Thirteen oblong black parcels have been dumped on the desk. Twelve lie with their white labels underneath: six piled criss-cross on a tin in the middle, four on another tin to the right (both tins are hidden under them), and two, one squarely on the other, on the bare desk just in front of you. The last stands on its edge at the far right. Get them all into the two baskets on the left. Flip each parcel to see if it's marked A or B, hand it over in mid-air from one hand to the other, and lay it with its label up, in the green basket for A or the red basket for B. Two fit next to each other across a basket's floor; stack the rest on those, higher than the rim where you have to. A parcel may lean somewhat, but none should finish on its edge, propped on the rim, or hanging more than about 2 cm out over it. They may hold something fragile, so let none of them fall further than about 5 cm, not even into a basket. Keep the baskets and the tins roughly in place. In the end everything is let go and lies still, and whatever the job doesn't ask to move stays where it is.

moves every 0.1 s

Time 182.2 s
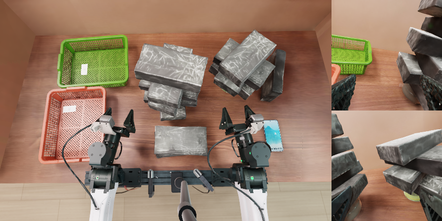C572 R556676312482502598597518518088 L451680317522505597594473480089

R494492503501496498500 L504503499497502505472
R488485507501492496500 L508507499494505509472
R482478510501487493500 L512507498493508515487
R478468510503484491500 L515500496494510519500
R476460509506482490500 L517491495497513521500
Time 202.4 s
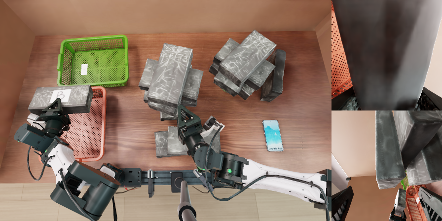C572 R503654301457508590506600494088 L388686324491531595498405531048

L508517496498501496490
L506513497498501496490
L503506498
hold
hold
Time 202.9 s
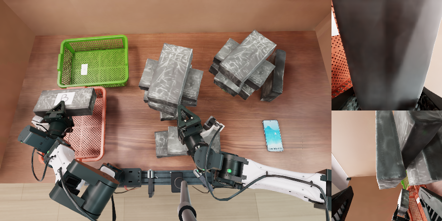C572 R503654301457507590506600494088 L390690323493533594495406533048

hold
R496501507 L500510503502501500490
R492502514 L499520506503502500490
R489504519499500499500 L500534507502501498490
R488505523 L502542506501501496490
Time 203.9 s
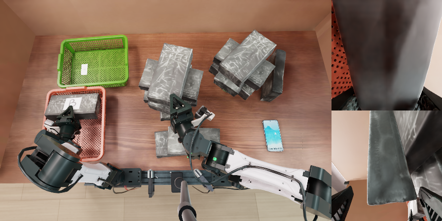C572 R497656312459508591505600493088 L388711325494530595497404529048

R493502516 L503525504
R493503518 L504520504
R493503518 L505517503499500497490
R494503515 L504507504497500498525
R495502513 L503502505495500498525
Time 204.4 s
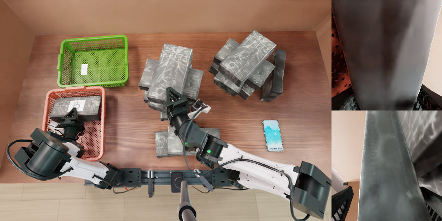C572 R494657318459509591505600493088 L390719325496532595493405532061

R497501509 L501497505492500499537
R498501506 L495488507491499504517
R500499504501499498460 L490488507489499507508
R501498504501500498460 L488493504487499507500
R501497504501500498460 L487495502486499509500
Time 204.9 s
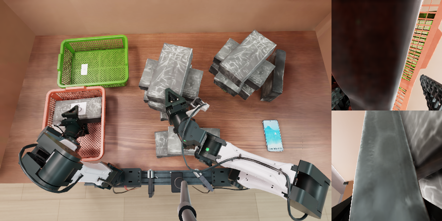C572 R493656319458508590505600493049 L393721324501548588487413548088

R501498505501500498460 L486497499486499509500
R501498504500500498460 L486496497488499509500
R501497504500499497460 L486496496490499509500
R501495504500499498460 L487495495493499509500
R502493505 L487494494496498508500
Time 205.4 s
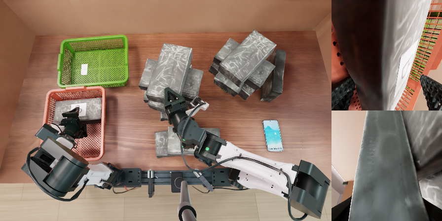C572 R493655319458509590506600493049 L393722320501559580490420559088

R502487505 L488490491498498507500
R503481504 L489487486498498506500
R503472504 L491476483499499506500
R503464504 L493467482500500506500
R503461507505499500490 L495456489503502509500
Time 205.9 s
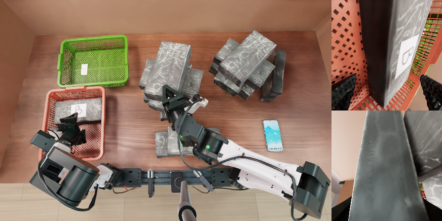C572 R491650320457512590509599491049 L394718312501563578487423563088

R503462510506498499490 L495448496505505512500
R504470510506498497490 L496452501505505512500
R502475512507496494490 L502454504505507514500
R500479514508495492490 L509456505505509514500
R498481515508494490490 L513455506505511515500
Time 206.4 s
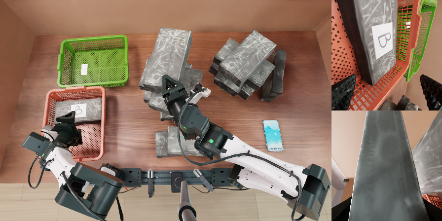C572 R492641324456508590513599497049 L398703310501559580499420559088

R495484515509494489490 L516453508506513517500
R494484514509493489490 L519453509506514517500
R495484513509493489490 L519455509506513517500
R496482513510493489490 L520454509506513517500
R496482513510493489490 L522454508507513517500
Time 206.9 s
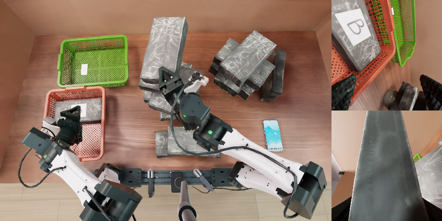C572 R490638329452507587526596506049 L408688312505554584522418552088

R496483512510493489490 L520456508507512517500
R496484511511493489490 L521456507507512517500
R497483510511493489490 L523455506507513516500
R497484509511494490490 L521458506506512516500
R498483509511494490490 L521457506507512517500
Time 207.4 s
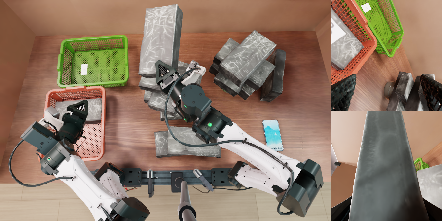C572 R488635333447506584537591517049 L418674314512549587544419539088

R498484509512493490490 L523457505507512517500
R499485508511494491490 L520460504507509516500
R499485506512494490490 L519459504508509516500
R499485505513493490490 L520459503507509517500
R500485505512494491490 L517464503506508515500
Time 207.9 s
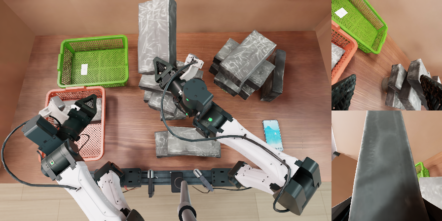C572 R487634336442505581546584528049 L429660316520542589563425522088

R500486504512495492490 L518462502508508517500
R500487503512495492490 L519461502508508517500
R501488503510495493490 L516465501507506515500
R502491503520497477490 L516464502508506516500
R502491502532498462490 L518463502509507518500
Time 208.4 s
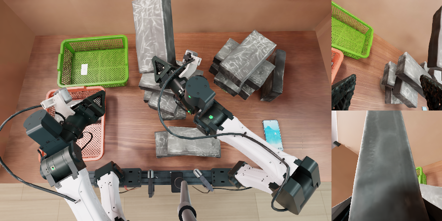C572 R486633336439504579557571541049 L439648317527537589577436503088

R502490502530498465490 L513467501509505515500
R503490502536498457490 L512465501510505516500
R503489502541499450490 L515463502512506518500
R504489502548499442490 L519456503515508521500
R504489502550499439490 L518457503515508521500
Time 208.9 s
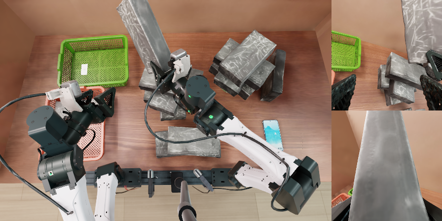C572 R486635336439506579579505561049 L449635317535530589587453482088

R504490502538499454490 L508470503510503516500
R504490502537499456490 L506473504511502515500
R504490503536499457490 L506473504511503515500
R504490503534500460490 L507472503511503514500
R504490502533500461490 L505473502512503513500
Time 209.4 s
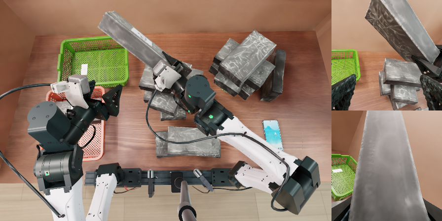C572 R487635337441507580561439550049 L455628318539526588590471468088

R504490502531500464490 L504476501512503512500
R504490503528500468490 L504478501510502511500
R504490502525500472490 L504479500509502510500
R504490502520500479490 L502480501508501508500
R504490502523500475490 L501481501509501509500
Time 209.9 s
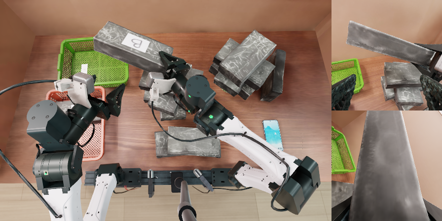C572 R487635337442506581530409529049 L457624318542522588591484461088

R504490502527500469490 L503480500510502509500
R504490502531500464490 L504480500511503510500
R504490502524500473490 L502482499509502508500
R504490502516500483490 L501485499507501505500
R504490502509500492490 L501486499505500503500
